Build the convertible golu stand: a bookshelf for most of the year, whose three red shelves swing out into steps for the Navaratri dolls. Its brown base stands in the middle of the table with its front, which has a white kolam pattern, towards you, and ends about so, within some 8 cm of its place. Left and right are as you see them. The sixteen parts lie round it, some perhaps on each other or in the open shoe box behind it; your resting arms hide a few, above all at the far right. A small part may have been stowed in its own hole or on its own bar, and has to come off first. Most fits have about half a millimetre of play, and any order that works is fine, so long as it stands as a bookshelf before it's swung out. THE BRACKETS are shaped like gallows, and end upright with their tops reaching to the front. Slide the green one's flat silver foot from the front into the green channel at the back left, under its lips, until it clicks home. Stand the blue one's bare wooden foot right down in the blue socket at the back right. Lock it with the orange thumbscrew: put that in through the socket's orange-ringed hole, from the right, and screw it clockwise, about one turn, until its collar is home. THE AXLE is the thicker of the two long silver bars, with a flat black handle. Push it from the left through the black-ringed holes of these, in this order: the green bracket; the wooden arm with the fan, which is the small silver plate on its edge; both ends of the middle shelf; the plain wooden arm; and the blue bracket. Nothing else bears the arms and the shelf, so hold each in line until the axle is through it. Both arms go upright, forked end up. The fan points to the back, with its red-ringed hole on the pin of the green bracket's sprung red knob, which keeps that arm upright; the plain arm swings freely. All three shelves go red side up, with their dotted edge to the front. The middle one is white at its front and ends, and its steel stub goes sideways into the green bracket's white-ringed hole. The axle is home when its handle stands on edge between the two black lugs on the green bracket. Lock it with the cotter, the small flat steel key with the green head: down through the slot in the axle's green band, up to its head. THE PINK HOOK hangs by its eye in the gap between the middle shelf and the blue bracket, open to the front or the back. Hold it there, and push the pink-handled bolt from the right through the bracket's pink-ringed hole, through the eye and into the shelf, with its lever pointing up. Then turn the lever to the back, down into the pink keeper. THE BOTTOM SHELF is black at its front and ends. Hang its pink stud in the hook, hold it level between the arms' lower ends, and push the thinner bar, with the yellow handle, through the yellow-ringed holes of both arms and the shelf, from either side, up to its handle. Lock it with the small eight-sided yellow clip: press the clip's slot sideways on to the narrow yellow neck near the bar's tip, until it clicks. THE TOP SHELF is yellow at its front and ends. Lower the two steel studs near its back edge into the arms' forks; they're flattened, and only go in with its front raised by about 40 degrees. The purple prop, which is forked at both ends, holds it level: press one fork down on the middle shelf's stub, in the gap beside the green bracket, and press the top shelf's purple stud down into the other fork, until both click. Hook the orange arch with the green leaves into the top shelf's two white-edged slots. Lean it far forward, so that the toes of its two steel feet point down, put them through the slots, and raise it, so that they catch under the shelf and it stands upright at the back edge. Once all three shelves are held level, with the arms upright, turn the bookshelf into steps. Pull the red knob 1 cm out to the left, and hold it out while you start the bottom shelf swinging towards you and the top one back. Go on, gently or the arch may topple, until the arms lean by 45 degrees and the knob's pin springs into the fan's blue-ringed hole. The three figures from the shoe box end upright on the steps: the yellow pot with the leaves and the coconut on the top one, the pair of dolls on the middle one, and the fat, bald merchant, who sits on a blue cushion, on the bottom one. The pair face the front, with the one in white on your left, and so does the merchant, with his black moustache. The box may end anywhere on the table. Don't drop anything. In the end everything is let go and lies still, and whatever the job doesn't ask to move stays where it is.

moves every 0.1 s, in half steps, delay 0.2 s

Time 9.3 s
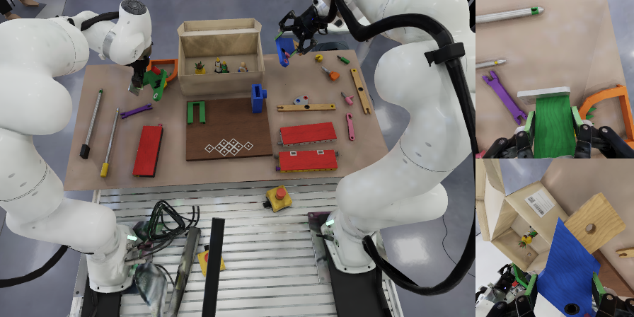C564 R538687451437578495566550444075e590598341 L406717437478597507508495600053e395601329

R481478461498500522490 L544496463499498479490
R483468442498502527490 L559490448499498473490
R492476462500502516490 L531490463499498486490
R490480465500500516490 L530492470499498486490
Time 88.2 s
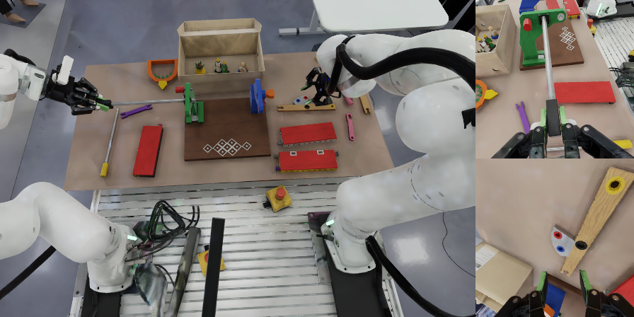C564 R562717421457588521530535411050e590590314 L391693392577564503505499400017e359599282

R534502497482522475500
R531502497481520473500
R530502499482518475500
R526504501485516480500
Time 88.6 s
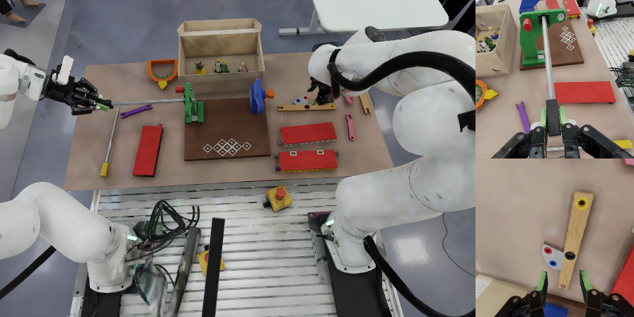C564 R568718420476596514520519404050e589590314 L391693392577564503505499400017e359599282

R521504499490514484500
R511500499495508491500
R510500501495508491500
R514502499491510489500
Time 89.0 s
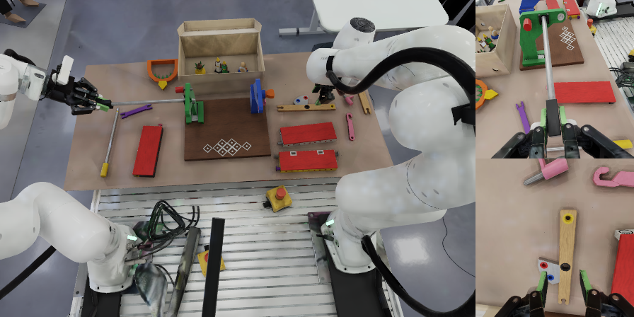C564 R573718420490599507511508401050e588591316 L391693392577564503505499400017e359599282

R520502501489512485500
R514500502490510487500
R511500499496506492500
R504500498
